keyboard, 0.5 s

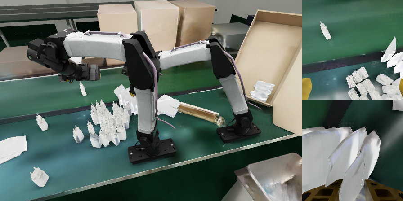R -72 508 617, -30 91 29, 71 41 -58, 21. L -284 350 575, -4 68 73, 100 -1 7, 94. Camera 613, 0 65 76, 100 0 0

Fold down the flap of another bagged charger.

R> a3 r1 w2 x21
